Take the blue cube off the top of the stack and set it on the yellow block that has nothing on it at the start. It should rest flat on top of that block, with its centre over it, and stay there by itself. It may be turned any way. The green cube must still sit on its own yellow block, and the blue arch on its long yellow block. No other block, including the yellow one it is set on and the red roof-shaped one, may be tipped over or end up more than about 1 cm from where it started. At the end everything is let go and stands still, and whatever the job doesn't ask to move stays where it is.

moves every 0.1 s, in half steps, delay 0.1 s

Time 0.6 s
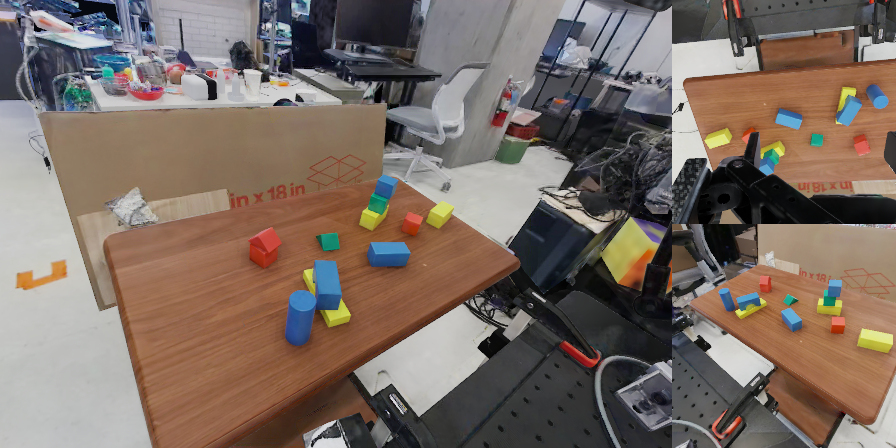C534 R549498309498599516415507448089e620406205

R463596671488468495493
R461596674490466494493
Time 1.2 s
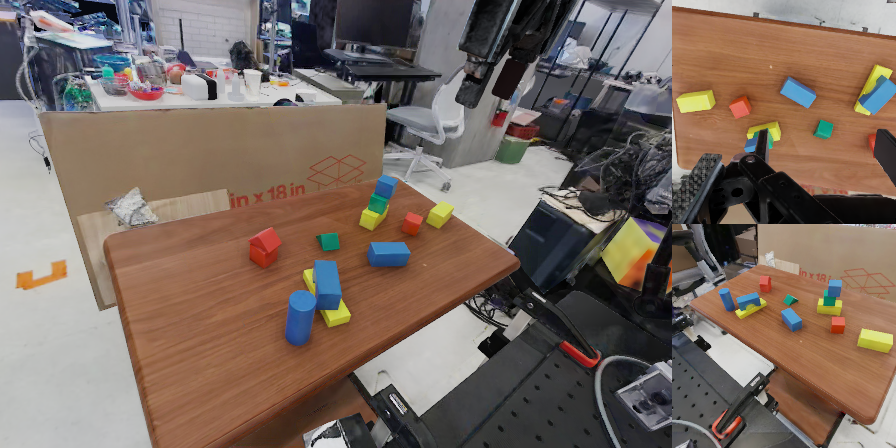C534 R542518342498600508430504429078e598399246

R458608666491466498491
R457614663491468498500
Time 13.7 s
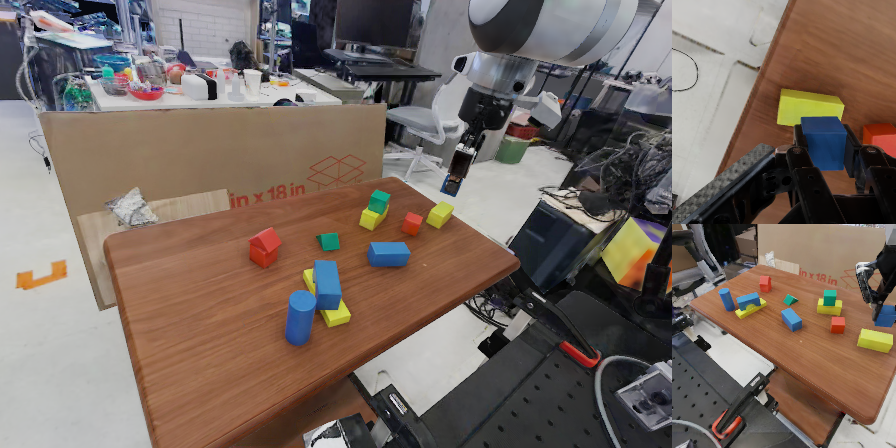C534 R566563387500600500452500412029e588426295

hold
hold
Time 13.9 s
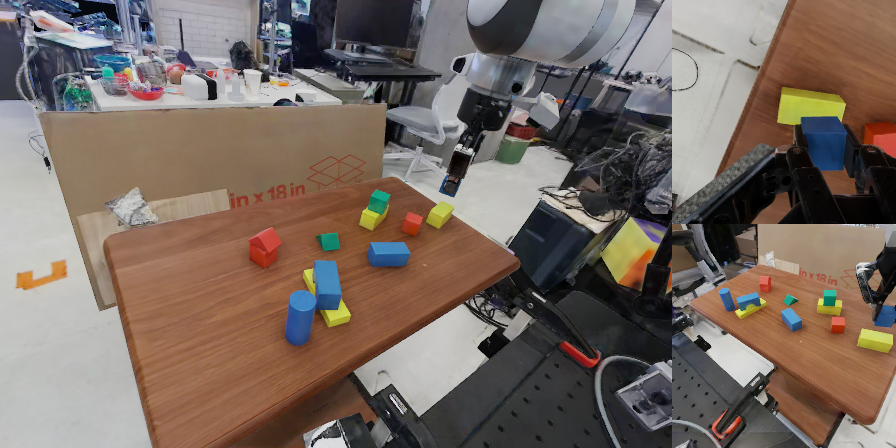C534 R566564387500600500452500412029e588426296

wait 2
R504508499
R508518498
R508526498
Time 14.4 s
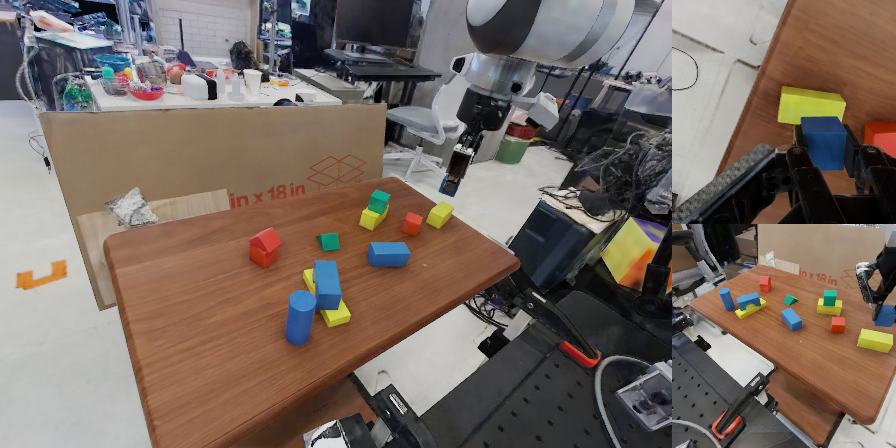C534 R566564387500600500452500412029e588427296

R508530498
R508528500
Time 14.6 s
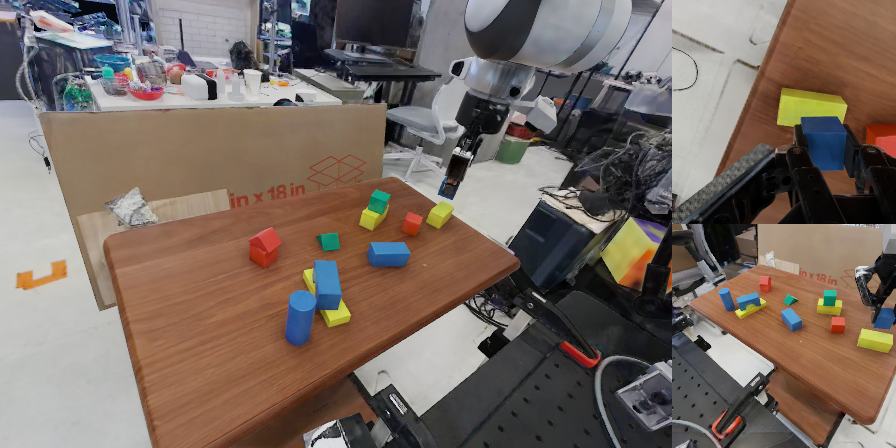C534 R566566387500600500452500412029e588427296

R508526500
R509518502
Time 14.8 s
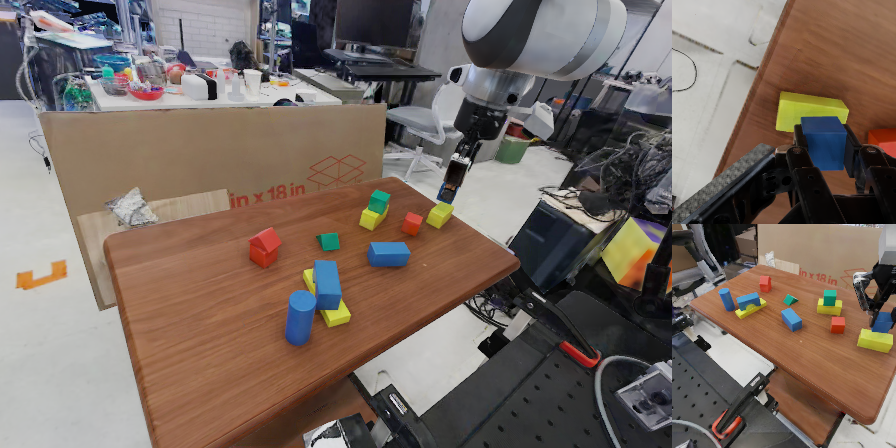C534 R566568387500600500452500412029e588428297

R507516502
R507516504
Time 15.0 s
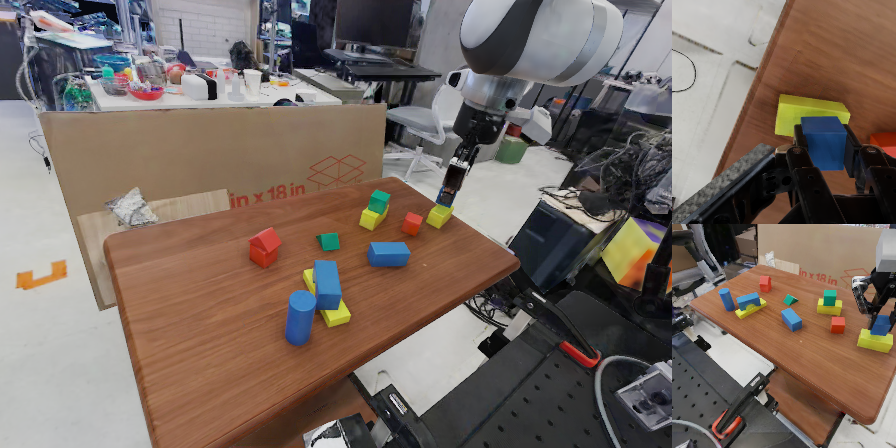C534 R566569387500600500452500412029e587429298

R507514504
R507512502
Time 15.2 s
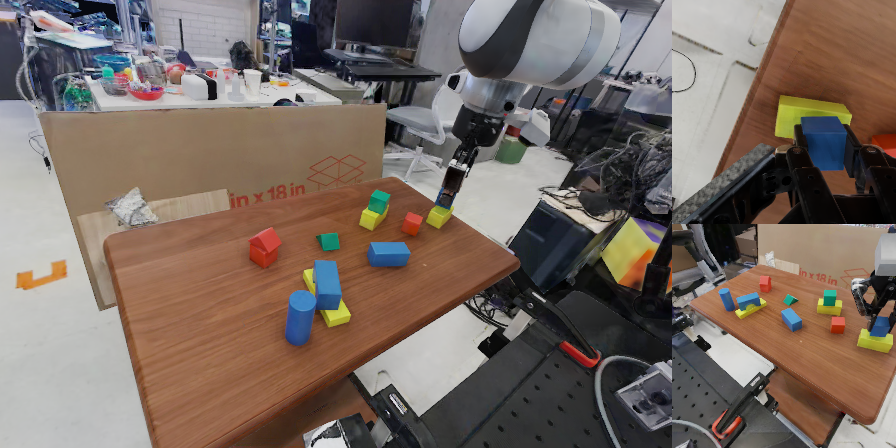C534 R566570387500600500452500412029e587430298

R507508502
R507504502
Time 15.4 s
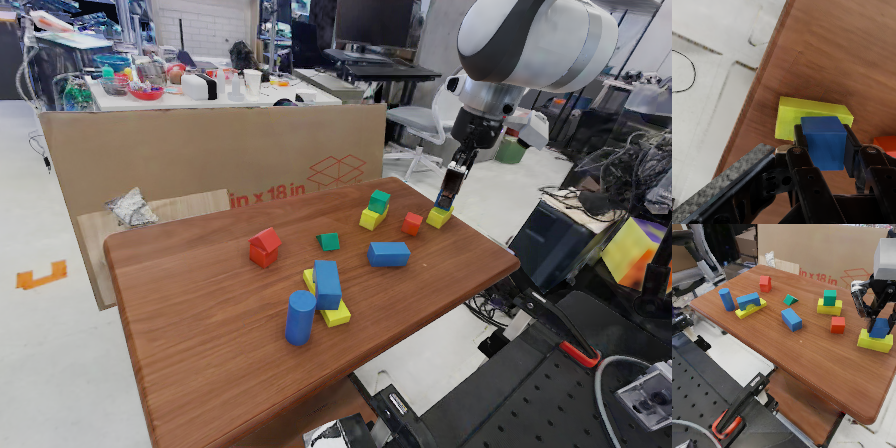C534 R566571387500600500452500412029e587430299

R507502502
R507500502
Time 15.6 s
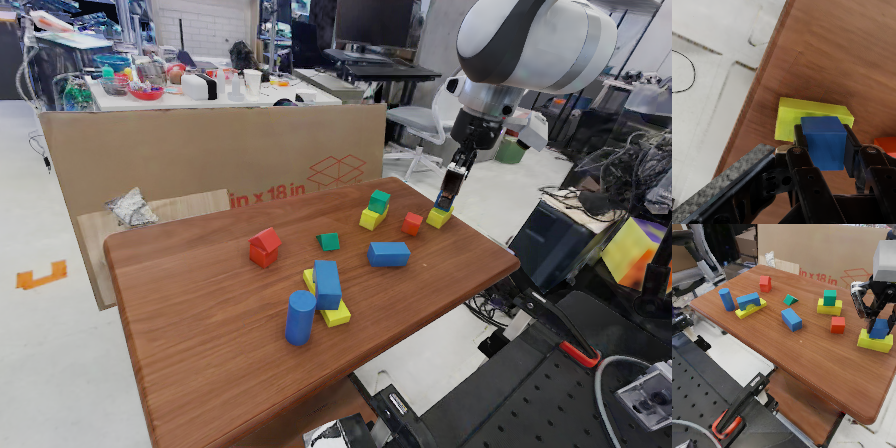C534 R566572387500600500452500412029e587430299

R507500502
R504500501
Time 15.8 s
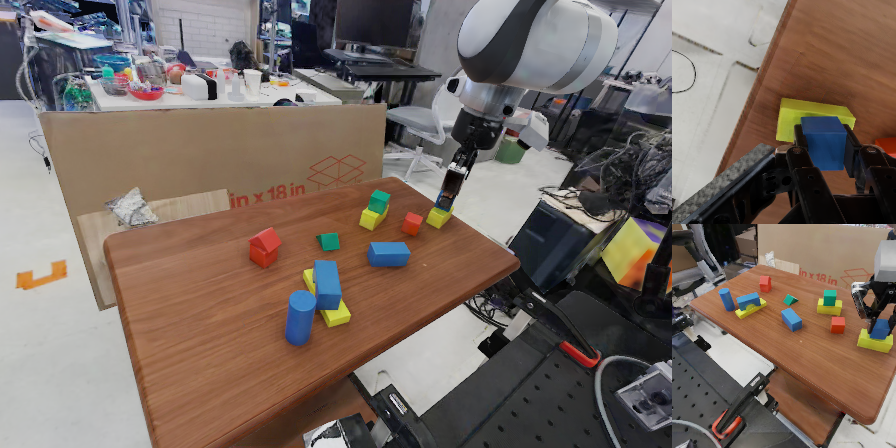C534 R567572387500600500452500412029e587430299

hold
hold
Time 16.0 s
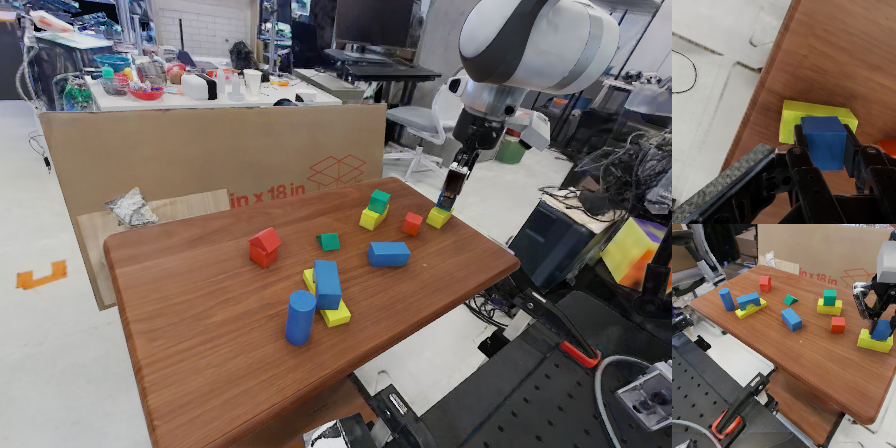C534 R567572387500600500452500412029e588431299

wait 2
R498504499
R498508499
R498508500
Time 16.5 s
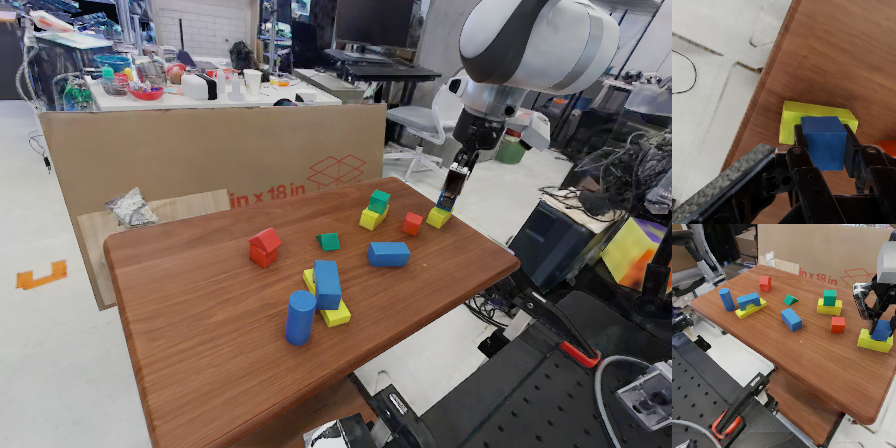C534 R567572387500600500452500412029e588431299

R498508500
R499506502500500500540
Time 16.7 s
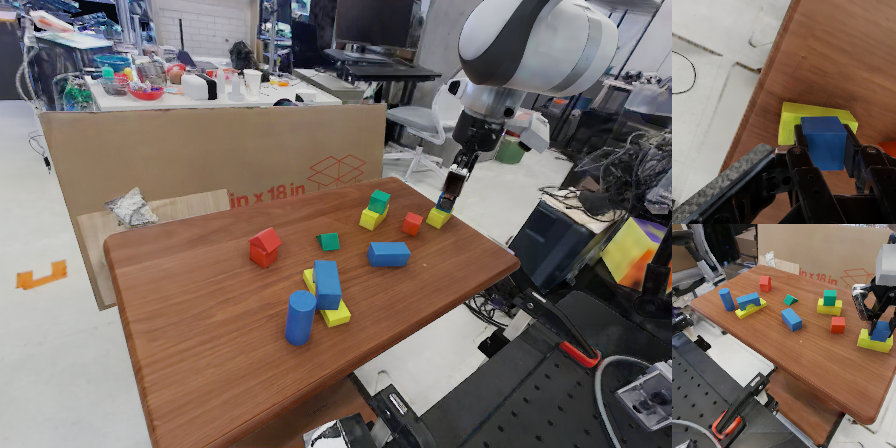C534 R567572387500600500452500412029e588431299

R498504500500500500540
R498504500500500500540
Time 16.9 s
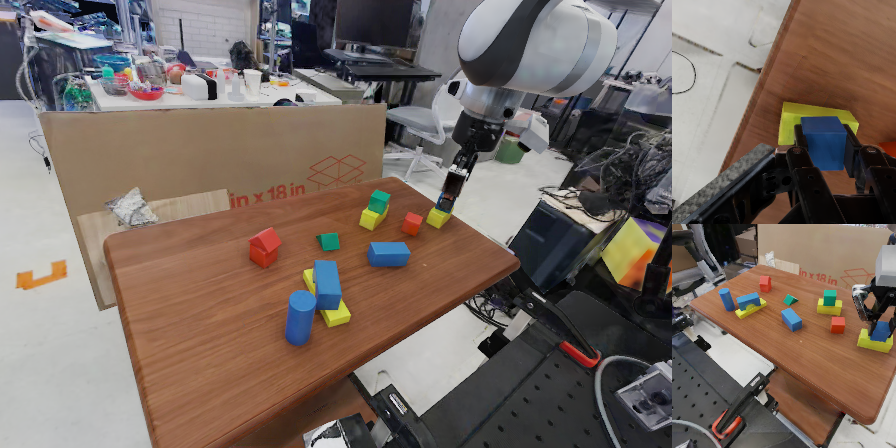C534 R567573387500600500452500412033e588431299

R498502500500500500531
R498500500500500500521
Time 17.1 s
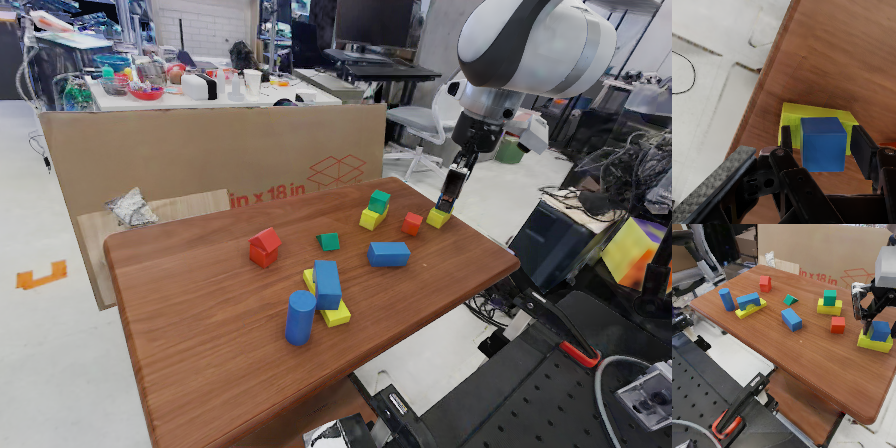C534 R567573387500600500452500412052e587431299

R498500500500500500512
hold
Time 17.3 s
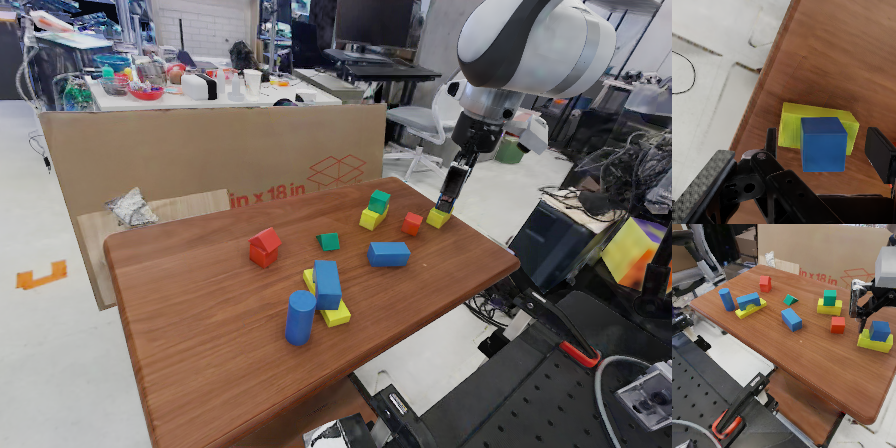C534 R567573387500600500452500412068e587431299

hold
hold
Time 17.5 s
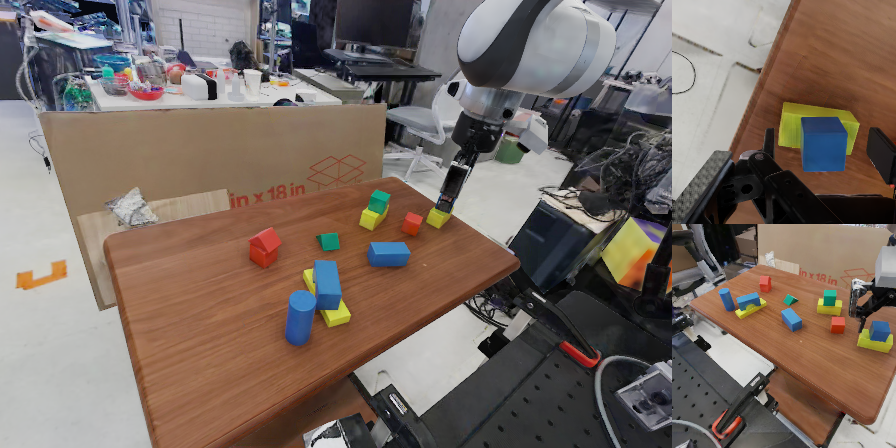C534 R567573387500600500452500412069e587431299

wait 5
R500488500
R502476500
R502452500
R503430495
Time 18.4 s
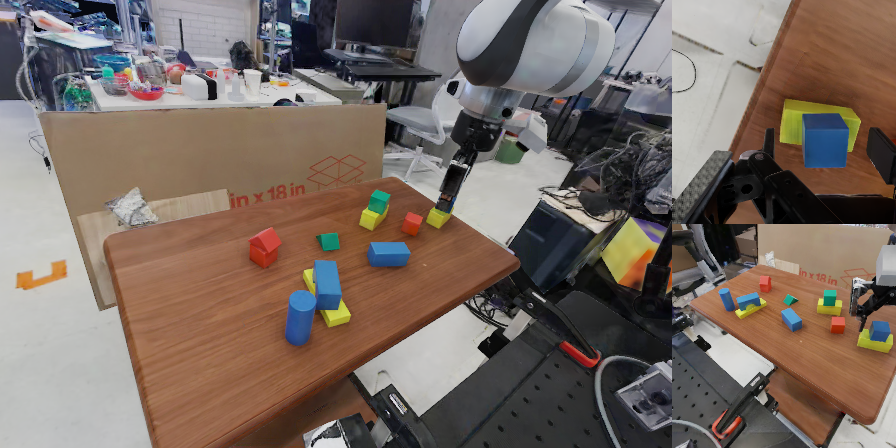C534 R567572388500600500452500412069e587431299

R504402491498500499510
R505384485496500499510
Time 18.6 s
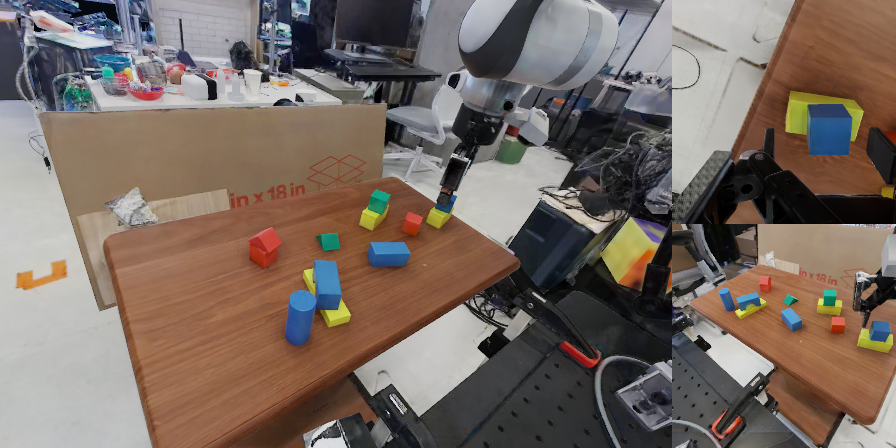C534 R566569389499600501452501412070e588430298

R507396480496500499519
R508416475496500499510
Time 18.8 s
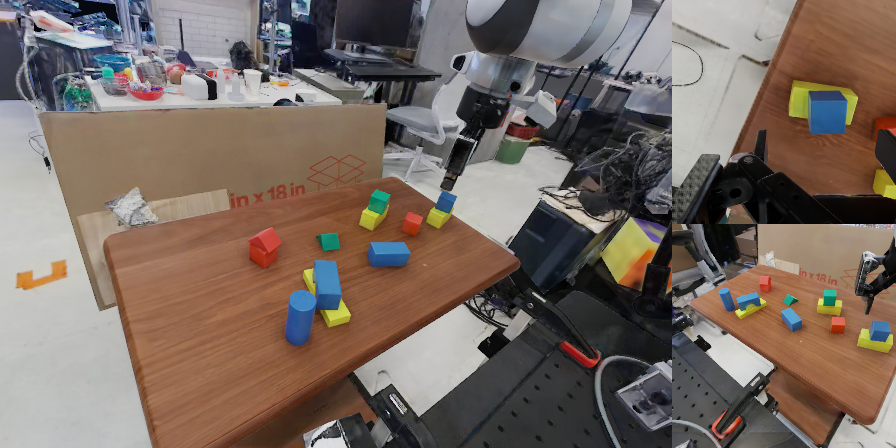C534 R566561390499600502452501412080e588426296

R510450473495500497509
R511476469493500498500
